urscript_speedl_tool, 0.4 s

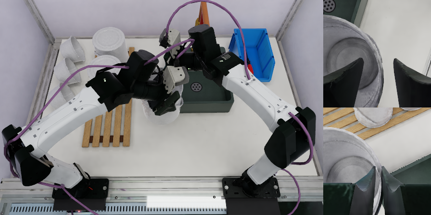R 1 671 514, -79 48 37, 42 0 91, 7. L 23 672 386, 75 61 24, 29 1 -96, 40. Camera 943, -1 88 48, 100 1 0

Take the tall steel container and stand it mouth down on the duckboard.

speedl(in_tool([0.000, 0.000, 0.000, -0.01, 0.00, 0.00]), a=5) # right
rq_move(255) # right
speedl(in_tool([0.001, 0.001, -0.001, 0.00, 0.00, 0.00]), a=5) # left
rq_move(140) # left
